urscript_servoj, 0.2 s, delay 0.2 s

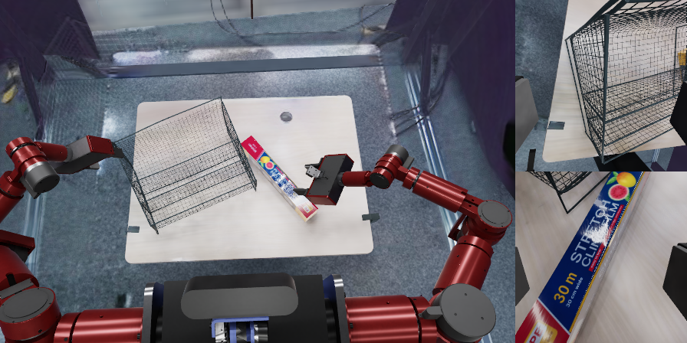R joints 165 -52 -3 90 -89 37 -15, 426 -185 126, 29 61 -74, 88 -47 -5, 78. L joints -135 -46 131 -114 -64 88 -66, 469 388 251, 28 -33 -90, 19 -90 39, 77. Camera 6 -28 1291, 36 -1 -93, -4 -100 -1
servoj([2.8868, -0.9114, -0.0485, 1.5626, -1.5499, 0.6478, -0.2630]) # right
rq_move(0) # right
servoj([-2.3521, -0.8079, 2.2905, -1.9972, -1.1208, 1.5334, -1.1529]) # left
rq_move(2) # left

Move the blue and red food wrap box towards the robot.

servoj([2.8333, -1.5306, 0.0661, 1.2484, -2.3042, 1.1264, 0.6372]) # right
rq_move(3) # right
